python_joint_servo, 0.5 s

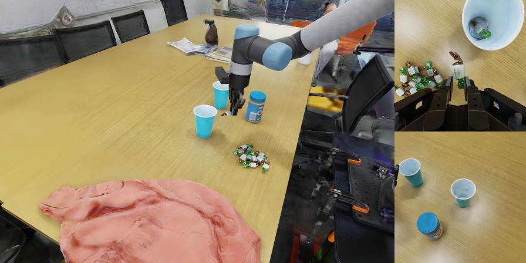R joints -197 -65 106 -131 -90 -63, 591 -36 150, 1 0 -100, 72 -69 0, 17. Camera 258 705 628, 45 -67 -59, -81 -58 4
arm.servo_j([-3.432, -1.137, 1.849, -2.290, -1.567, -1.093])
arm.gripper.move(0.017)

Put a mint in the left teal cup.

arm.servo_j([-3.372, -1.047, 1.608, -2.128, -1.573, -0.788])
arm.gripper.move(0.000)
